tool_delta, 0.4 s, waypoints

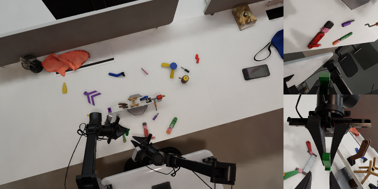R -41 1199 -45, -81 29 51, 31 -53 79, 24. L -86 1228 3, 82 57 2, 37 -56 74, 12. Camera 1353, 0 99 16, 100 0 0

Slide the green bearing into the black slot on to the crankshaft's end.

R501503500499500500501 L495497505499495492488
